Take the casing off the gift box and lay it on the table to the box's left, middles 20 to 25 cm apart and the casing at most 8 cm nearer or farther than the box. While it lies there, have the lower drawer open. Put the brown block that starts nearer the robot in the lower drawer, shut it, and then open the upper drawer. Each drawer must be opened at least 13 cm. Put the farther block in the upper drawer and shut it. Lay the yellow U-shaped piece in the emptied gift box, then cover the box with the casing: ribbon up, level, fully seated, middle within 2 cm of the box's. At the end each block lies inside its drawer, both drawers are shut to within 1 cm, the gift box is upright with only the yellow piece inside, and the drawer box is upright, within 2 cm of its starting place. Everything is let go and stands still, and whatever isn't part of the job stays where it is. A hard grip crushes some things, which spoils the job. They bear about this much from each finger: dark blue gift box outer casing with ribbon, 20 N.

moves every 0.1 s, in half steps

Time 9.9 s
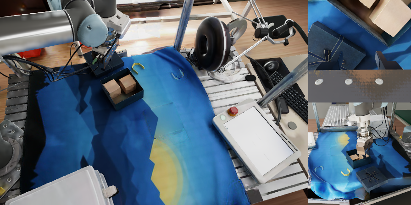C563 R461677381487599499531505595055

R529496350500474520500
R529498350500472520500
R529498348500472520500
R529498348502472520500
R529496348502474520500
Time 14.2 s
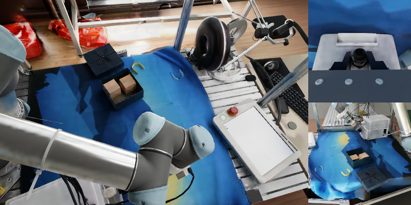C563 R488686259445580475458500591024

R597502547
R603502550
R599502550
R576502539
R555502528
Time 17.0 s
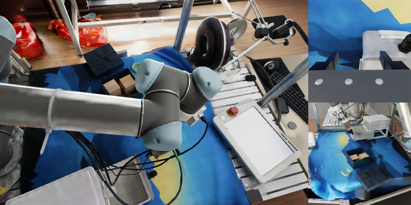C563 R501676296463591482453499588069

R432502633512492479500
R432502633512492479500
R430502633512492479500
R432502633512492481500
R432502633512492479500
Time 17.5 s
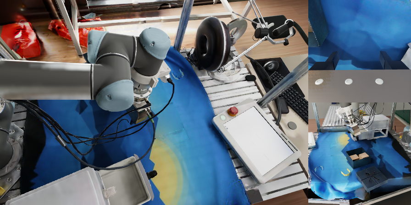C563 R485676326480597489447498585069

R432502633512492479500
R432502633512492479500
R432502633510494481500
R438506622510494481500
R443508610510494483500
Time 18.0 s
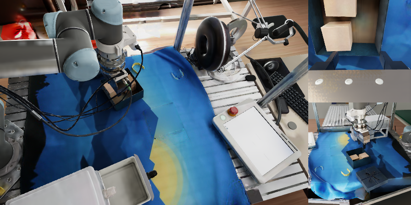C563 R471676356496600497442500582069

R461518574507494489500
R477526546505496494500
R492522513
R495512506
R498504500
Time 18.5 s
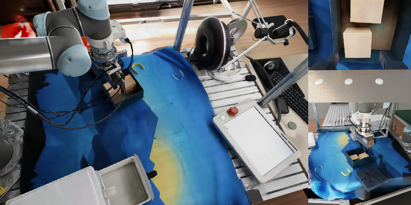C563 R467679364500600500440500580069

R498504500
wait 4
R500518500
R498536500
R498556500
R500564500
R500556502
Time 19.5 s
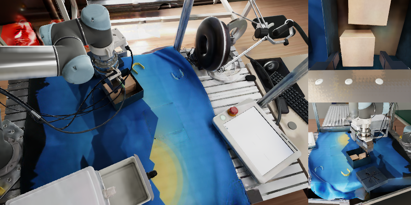C563 R467689364500600500441500580069

R500542500
R500520500500502500476
R500508500500502500476
R500500500500502500486
R500500500500500500490
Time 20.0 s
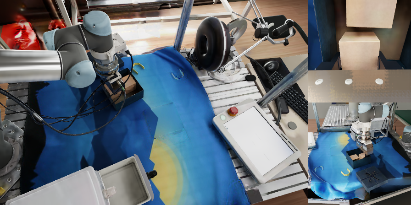C563 R466693364500600500441500581055

R500500500500500500490
R500500500500500500490
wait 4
R502482500
R506466503
R506444503
R506438503
R502416500
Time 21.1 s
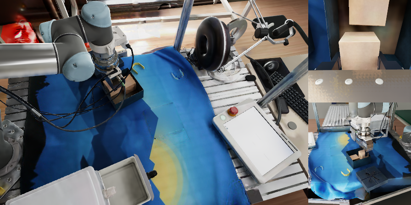C563 R467684364499600500441500581055

R502400498
R509406475
R513428453500502498490
R524460412500506500490
R529474389500508500490
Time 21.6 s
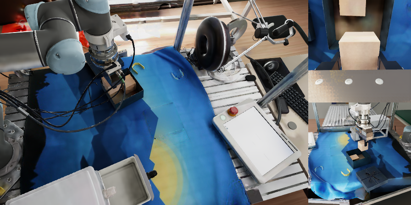C563 R470668354499600500443500582055

R536488365500508500490
R534488363500508498490
R534490359500508498490
R532488359500508500490
R532490361500508500490
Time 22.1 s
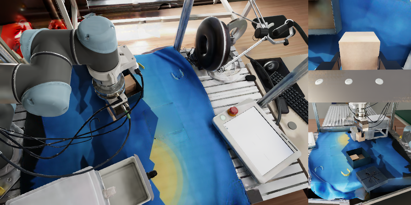C563 R477666323500600500448500586055

R534488361500508500490
R536488361500508500490
R536488359500508500490
R536492361500508500490
R536494359498506500490
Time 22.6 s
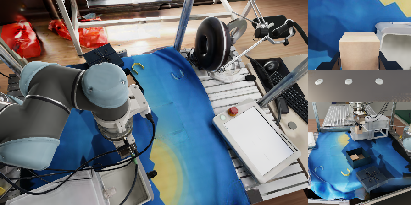C563 R485665292500600500454500589055

R536498361500506500490
R534498363500506500490
R529502385500506498490
R525504404498504498490
R517516442
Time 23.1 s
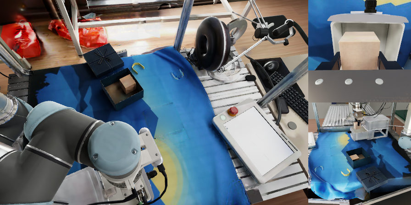C563 R491665266500600500457500590055

R510524467
R503520490
R500510496
hold
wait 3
R500518498
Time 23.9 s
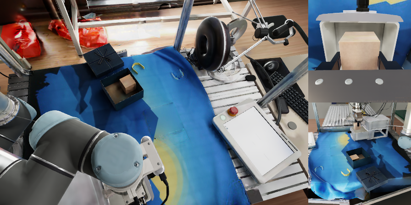C563 R492668263500600500457500590055

R500536498
R498568500
R500586502
R498588502
R500574502
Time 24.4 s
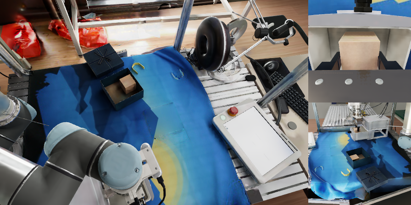C563 R493684263500600500457501590055

R498552502
R500540502
R498522502502502502518
R500510502502502502518
R500502502500502500513
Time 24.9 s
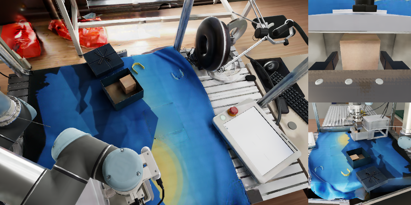C563 R492690263500600500458500591071

hold
hold
hold
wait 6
R498480500
R500458500
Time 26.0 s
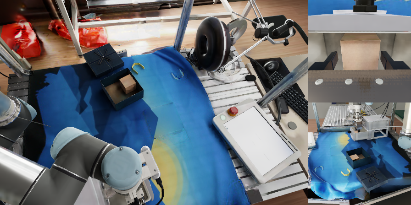C563 R492689263500600500458500591072

R504430500500500502500
R508416501
R529434511494500515500
R550458522489500525500
R581486535482498538500
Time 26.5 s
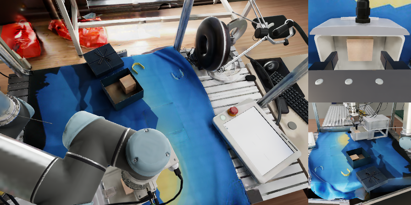C563 R498675266489599495458500591072

R590496538479498544500
R577518533484500536500
R552532522489500525500
R515548508495500509500
R506554501
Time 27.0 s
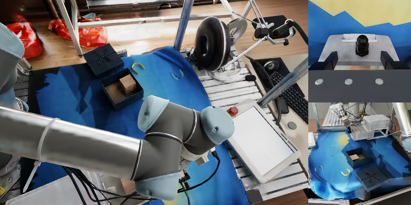C563 R511680272469594485458500591072

R477540489
R464518482
R443508471497500510500
R435510466492500517500
R418516458489500527500
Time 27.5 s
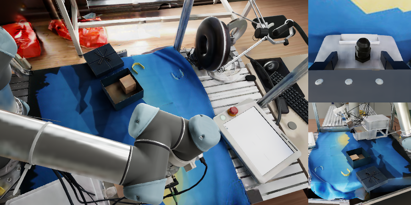C563 R500685267463591483458500591072

R408520455486502531500
R405522451486502531500
R405522453486500531500
R418520458489500525500
R431514466490500521500
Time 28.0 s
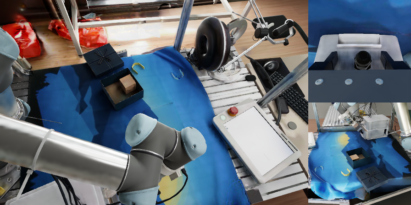C563 R481689257444579474458500591072

R452510476495500511500
R464504482497500506500
R481500490
R493498495
hold
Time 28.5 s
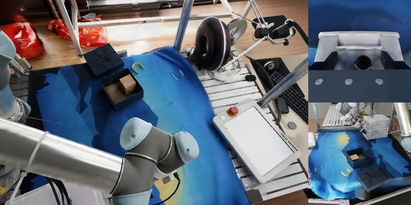C563 R475690255442576473458500591072

hold
R518492502
R537484508
R545462509505500493483
R533446510508500485483
R516418504516502468490
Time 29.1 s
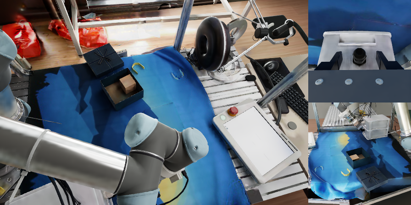C563 R481682256446581475458500591056

R508404501519502456500
R496410498524502446500
R492430497524500446500
R483458492519500460500
R477472487511500475500
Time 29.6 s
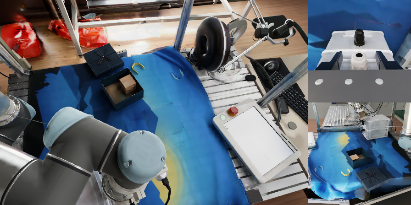C563 R480666255479597490459500591056

R483490490503500492460
R493496495502500498460
R500502500500500500460
R500500500500500500474
R500500500500500500473
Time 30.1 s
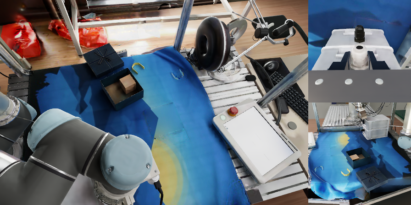C563 R478665255481598491459500591028

R500500498500500500473
hold
hold
hold
hold
R517502508
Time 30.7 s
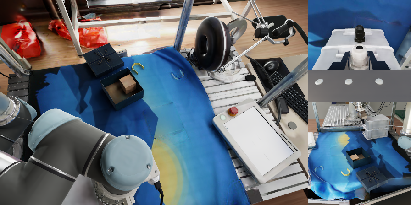C563 R478665255481598491459500591028

R534502516
R559502527
R569502532
R588502542
R597502547
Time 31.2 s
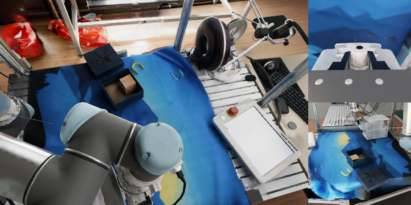C563 R493666261481598491459500591028

R603502550
R599502548
R578502537
R557502529
R524502515
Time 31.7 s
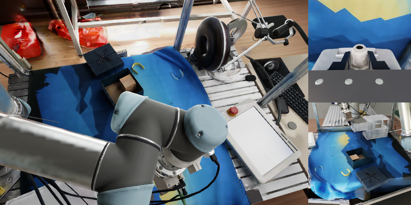C563 R511666269481598491459500591028

R511500507
hold
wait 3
R500502502500500500521
R500502502500500500521
R500502502500500500518
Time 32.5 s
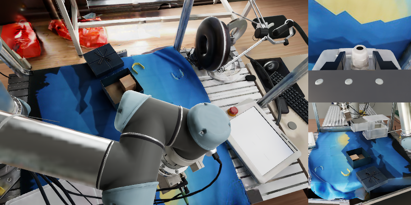C563 R511666270481598491459500591046

hold
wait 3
R504480500502500496500
R510460503505500493500
R513446514505498491500
R510446521503498490500
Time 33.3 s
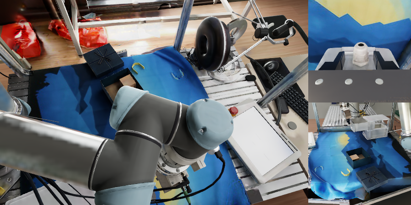C563 R513660271485599494459500591048

R494470554503496494526
R481492580500496496526
R465512615500496498515
R461516628500496498500
R456518640502494498500
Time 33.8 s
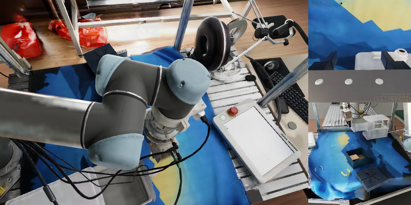C563 R507660293487599494456500590073

R458520640502494498500
R458522640502494496500
R460524640503494494500
R458528640503494492500
R458528640503494492500
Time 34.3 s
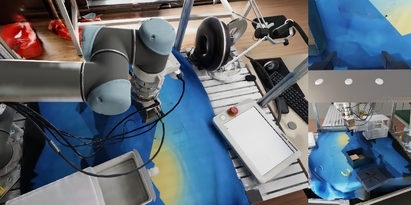C563 R498666325491599495451500587073

R458530638503494492500
R460528638505494493500
R458528638505494493500
R458528640505494493500
R461528628503494492500
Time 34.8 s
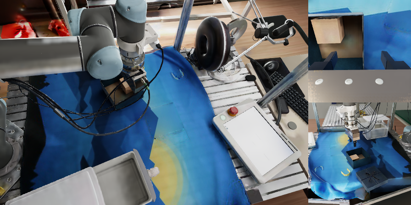C563 R488673357497600498447500585073

R467528617503494494500
R476520584502496496500
R483514558
R495504526
R497502512
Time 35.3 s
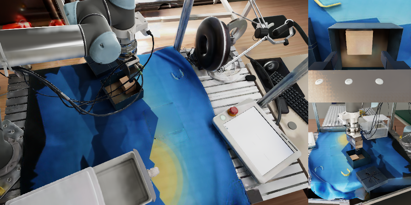C563 R483677372499600500445500584073

hold
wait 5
R502512500
R502526500
R500550498
R498562498
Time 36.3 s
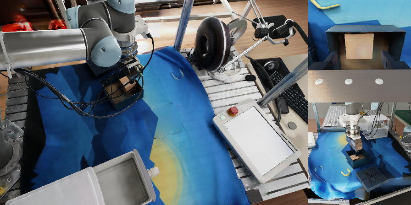C563 R484682372500600500445500584073

R498566498500498500500
R498562498
R498550498
R498538498
R498520498500500500471
